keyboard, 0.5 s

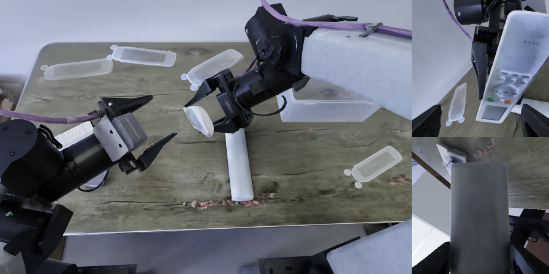R -3 385 250, -79 59 -12, 51 54 -68, 50. L -70 336 211, 78 6 63, 56 39 -73, 67. Camera 557, 3 88 47, 100 -3 0

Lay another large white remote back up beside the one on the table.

R> d7 f32 s3 i13 q6 l14 x13 L> a44 f33 s7 k13 q14 j1 x1
